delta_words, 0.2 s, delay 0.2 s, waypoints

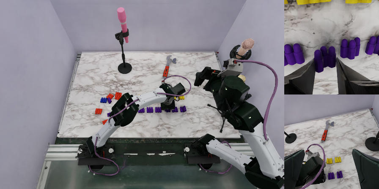R 291 544 420, 3 15 99, 98 18 -6, 87. L 169 914 432, 14 95 29, 99 -14 1, 34. Camera 947, 0 86 51, 100 0 0

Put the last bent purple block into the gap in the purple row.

R right 0 tipaway 0 open 1 L left 4 down 6 away 5 tipaway 3 ccw 1 tipleft 1 close 14
